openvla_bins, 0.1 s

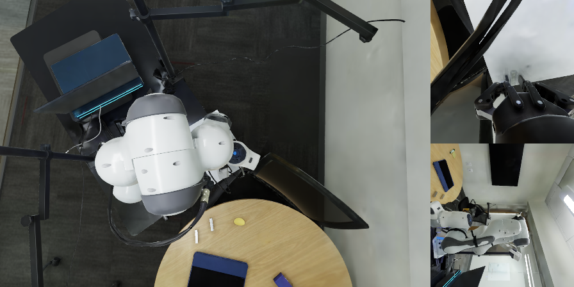R 107 52 1045, 13 6 99, -33 -94 10, 33. Camera 1067, -1 -12 -99

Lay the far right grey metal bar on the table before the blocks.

128 128 128 128 128 128 92
